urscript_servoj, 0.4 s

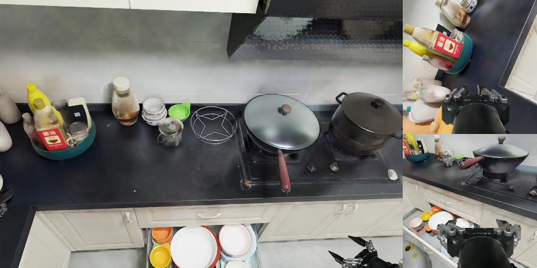R joints -141 33 138 90 47 -34 -81, 295 -577 110, 72 38 -59, 47 -88 0, 104. L joints 153 -8 -150 -89 -18 10 60, 510 595 131, 81 -4 -58, -55 -38 -74, 26. Camera 1 2 1070, 64 -10 -76, -6 -100 7
servoj([-2.4600, 0.5747, 2.4070, 1.5670, 0.8267, -0.6017, -1.4118]) # right
rq_move(0) # right
servoj([2.6640, -0.1471, -2.6155, -1.5579, -0.3067, 0.1807, 1.0407]) # left
rq_move(192) # left

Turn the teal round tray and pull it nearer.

servoj([2.5517, 0.0673, -2.5690, -1.4258, 0.0069, 0.0209, 1.1330]) # left
rq_move(193) # left
